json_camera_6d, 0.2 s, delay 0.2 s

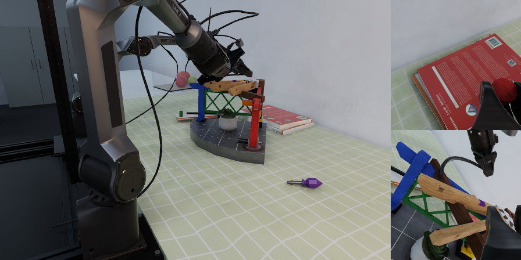R 84 -180 770, 25 -12 96, 79 -55 -27, 18. L 213 -229 1040, 83 54 13, -8 34 -94, 20. Camera 337, 0 -94 -34
{"right": {"position": [0.084, -0.180, 0.770], "rotation": [-0.564, -0.824, 0.044, 0.787, -0.553, -0.274], "gripper": 0.018}, "left": {"position": [0.213, -0.229, 1.040], "rotation": [0.545, -0.773, -0.324, -0.076, 0.340, -0.937], "gripper": 0.020}}

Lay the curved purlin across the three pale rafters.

{"right": {"position": [0.084, -0.180, 0.770], "rotation": [-0.564, -0.825, 0.044, 0.786, -0.553, -0.276], "gripper": 0.018}, "left": {"position": [0.211, -0.227, 1.040], "rotation": [0.546, -0.776, -0.317, -0.064, 0.339, -0.939], "gripper": 0.016}}
